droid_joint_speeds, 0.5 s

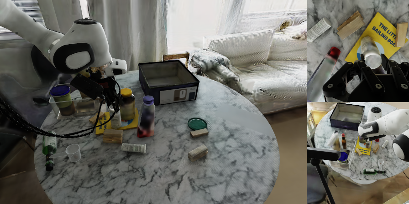R joints 23 23 -25 -118 17 147 -9, 629 -27 112, 13 -1 -99, 10 99 1, 42. Camera 224 -512 566, 67 47 -57, 58 -82 1

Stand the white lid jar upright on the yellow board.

[0.00, 0.00, 0.00, 0.00, 0.00, 0.00, 0.00, 0.99]
